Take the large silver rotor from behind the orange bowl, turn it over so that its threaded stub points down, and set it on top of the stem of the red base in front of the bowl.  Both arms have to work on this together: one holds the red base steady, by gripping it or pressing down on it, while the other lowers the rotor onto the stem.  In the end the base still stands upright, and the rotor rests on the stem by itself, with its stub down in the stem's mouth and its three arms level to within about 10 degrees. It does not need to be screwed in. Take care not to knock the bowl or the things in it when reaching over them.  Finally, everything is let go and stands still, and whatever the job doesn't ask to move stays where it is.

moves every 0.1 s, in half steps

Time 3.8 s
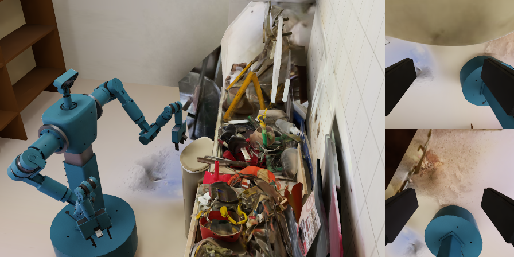C534 R395883567524597490414516451072e360874607 L482880757501600498465499406072e439862779 E500521

R500486500e500486500 L500486500e500486500 B500500503
R499472496e499472498 L497474497e499474496
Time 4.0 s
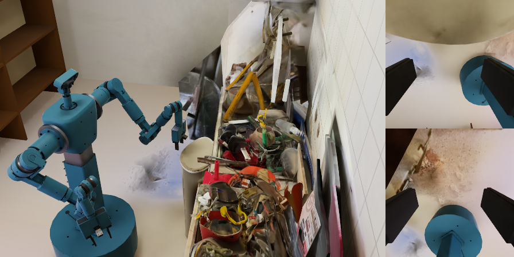C534 R395881568524597491414516451072e361872607 L482879758501600499466499406072e439861779 E500521

R502468495e490464501 L499470496e493464498
R499466498e490462501 L496466495e493460498
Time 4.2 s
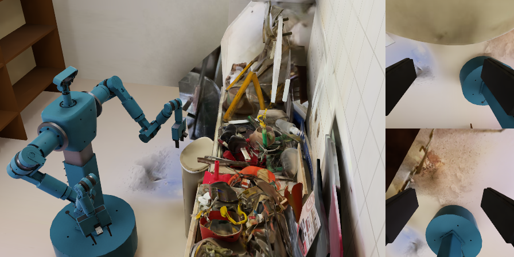C534 R395877568524597491415516451072e361869607 L482875758501600498466499406072e439857779 E500521

R499466498e494464500 L496464495e497462499
R502468495e488464502 L498468494e493462498
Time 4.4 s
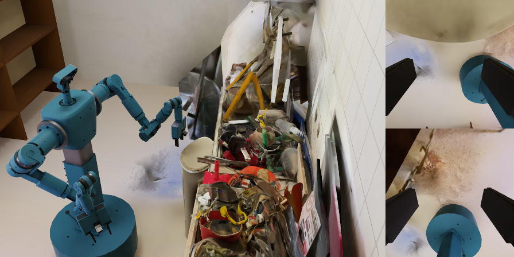C534 R395874568524597490415516451072e362866607 L482872758501600498466499406072e439854779 E500521

R499464496e488460502 L497466497e491460499
R499464496e494462500 L497466497e495462498
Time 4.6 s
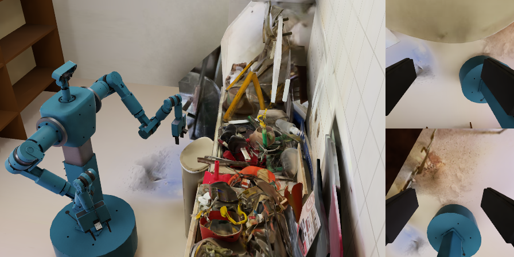C534 R395870568524597491415516451072e361862607 L482868758501600498466499406072e439850779 E500521

R499466496e497466499 L497466497e499464496
R501468496e490464501 L498468494e493464498
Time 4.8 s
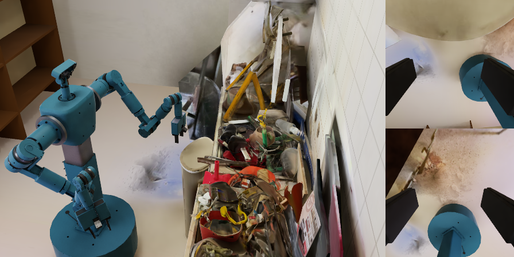C534 R395867568524597490415517451072e362859607 L482865758501600499466499406072e439847779 E500521

R499464496e492460503 L496464495e494460500
R497466497e496464499 L497466497e497464499
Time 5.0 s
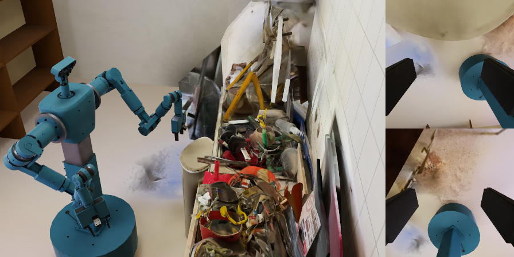C534 R395863568524597491415516451072e362855607 L482861758501600498466499406072e439843779 E500521

R501468497e488464502 L499468496e493464498
R501464497e490460501 L496466495e493460498
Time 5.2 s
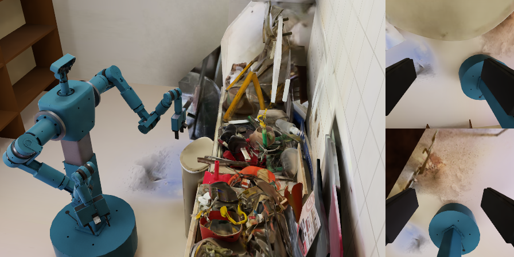C534 R395860568524597491415516451072e362852607 L482857758501600498466499406072e439840779 E500521

R499464496e494462500 L496466495e495464498
R501468496e488464502 L499468496e491462499
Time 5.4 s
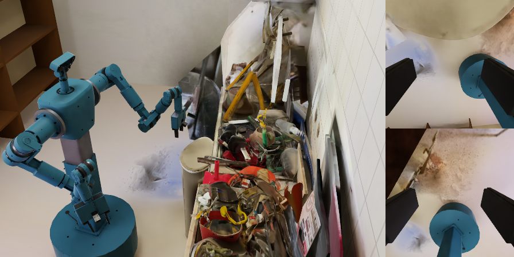C534 R395856568524597491415516451072e362848607 L482854758501600498466499406072e439836779 E500521

R499466496e486460503 L497466497e491460499
R499466496e492462501 L496466495e495462498
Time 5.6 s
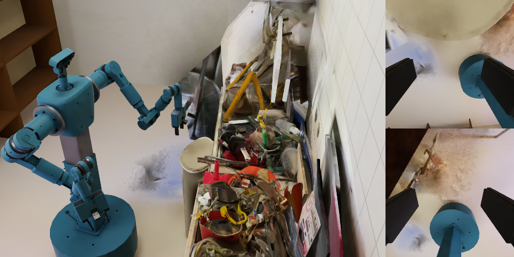C534 R395853568524597491415516451072e361844607 L482850758501600498466499406072e439832779 E500521

R499466496e497464499 L496466495e497464497
R501466496e490464501 L499468496e493464498
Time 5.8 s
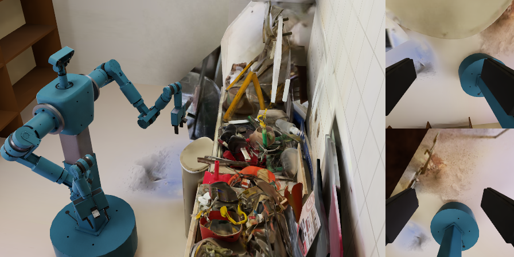C534 R395849568524597490415516451072e362841607 L482847758501600498466499406072e439829779 E500521

R499464498e490460501 L497466497e493460498
R499466498e496464499 L497466497e497464499
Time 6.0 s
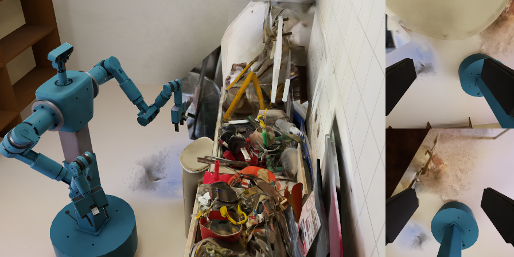C534 R395846568524597491415516451072e361837607 L482843758501600498466499406072e439825779 E500521

R499466496e497466499 L496466495e499466498
R501466496e492464501 L498468494e493464498
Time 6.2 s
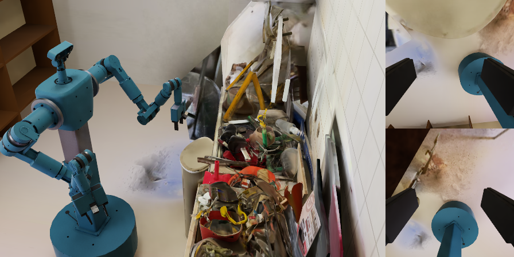C534 R395842568524597491415516451072e362834607 L482840758501600498466499406072e439822779 E500521

R499464496e490460501 L496466495e493462498
R499466496e496464499 L497466497e497464497
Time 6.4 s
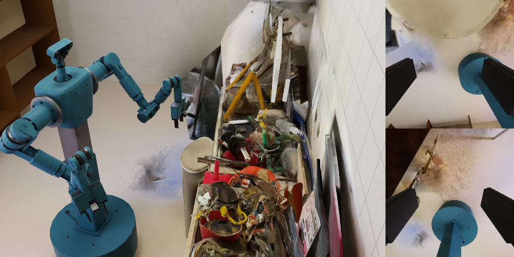C534 R395839568524597491415516451072e362831607 L482837758501600498466499406072e439818779 E500521

R502468495e489464504 L499468496e493462498
R501464497e491460503 L496464495e493460498
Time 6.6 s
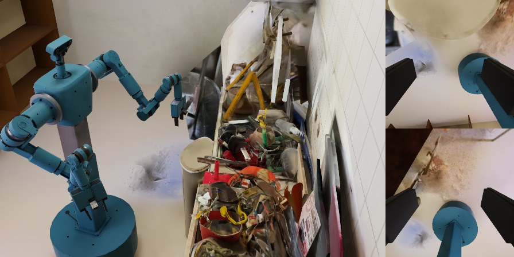C534 R395835568524597491414516451072e362827607 L482833758501600498466499406072e439815779 E500521

R499466498e494464500 L497466497e495462498
R501468496e486464503 L499468496e491462499
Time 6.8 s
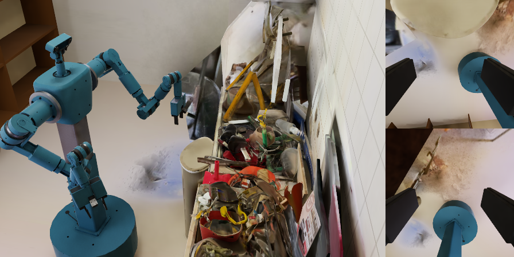C534 R395832568524597490415516451072e362824607 L482830758501600498466499406072e440812779 E500521

R499464496e488460502 L496466495e491460499
R499464496e492462501 L496466495e493462498
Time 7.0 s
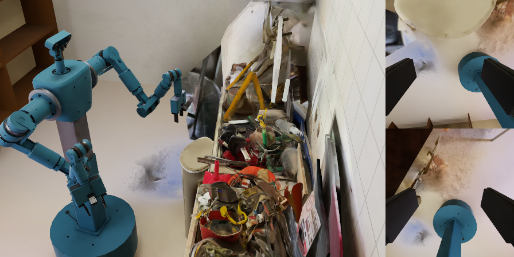C534 R395829568524597491414516451072e362820607 L482826758501600499466499406072e440808779 E500521

R501468496e486462503 L499468496e491462499
R499466496e485460505 L497466497e489458500
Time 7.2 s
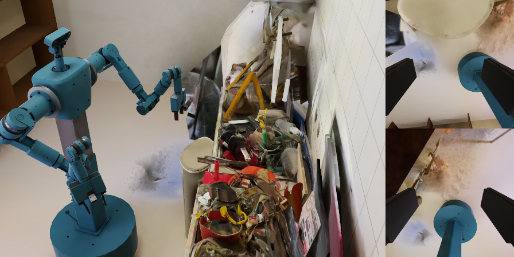C534 R395825567524597490415516451072e362817607 L482822758502600498466499406072e439805779 E500521

R499466498e490462501 L496466495e493462498
R499464498e496464499 L496466495e497464499
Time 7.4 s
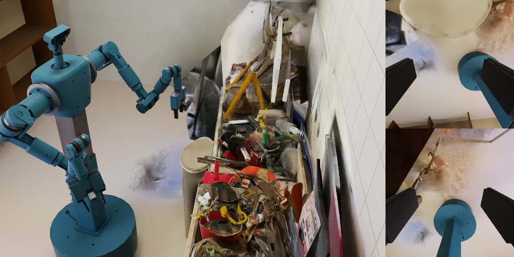C534 R395822568524597491415516451072e362813607 L482819758501600499466499406072e439801779 E500521

R501466496e490464501 L499468496e493464498
R499466496e488460502 L497464497e493460498
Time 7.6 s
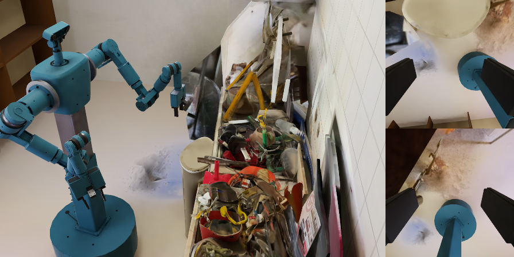C534 R395818568524597491415516451072e362810607 L482815758501600499466499406072e439798779 E500521

R499466496e494464500 L496466495e496462499
R501468496e488462502 L499468496e491462499
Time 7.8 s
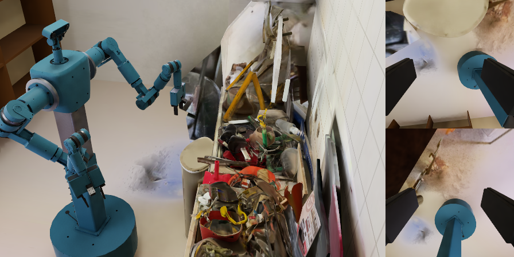C534 R395814568524597490415516451072e362806607 L482812758501600498466499406072e439795779 E500521

R499464496e488460502 L497466497e491460499
R499464496e492462501 L496466495e493462498
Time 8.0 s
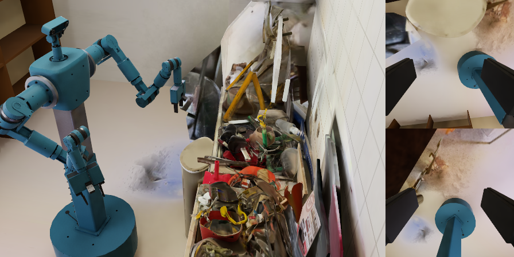C534 R395811568524597491415516451072e362803607 L482809758501600498466499406072e440791779 E500521

R501470496e485464505 L498470494e491464499
R499482498e485476505 L496480495e489474500
